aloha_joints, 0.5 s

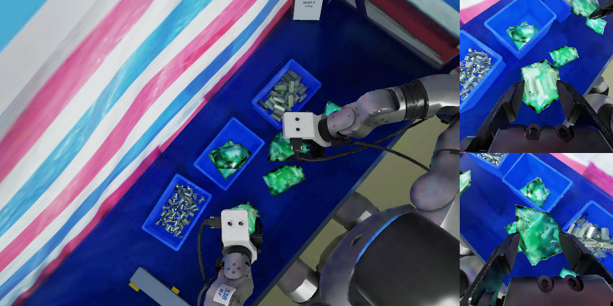R joints -46 -73 42 -32 93 48 -13, 236 -92 101, 33 48 -82, 70 -70 -13, 60. L joints -21 69 -7 -42 -101 70 24, 193 95 100, 31 -51 -80, -69 -70 18, 49. Camera 236 95 890, 10 -10 -99, -72 -70 0
[-0.369, 1.198, -0.115, -0.741, -1.765, 1.228, 0.424, 0.60, -0.810, -1.268, 0.735, -0.551, 1.627, 0.842, -0.233, 0.74]

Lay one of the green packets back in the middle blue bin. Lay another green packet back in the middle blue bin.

[-0.369, 1.198, -0.111, -0.742, -1.768, 1.224, 0.427, 0.07, -1.151, -0.794, 0.889, -0.191, 1.902, 0.936, -0.785, 0.25]
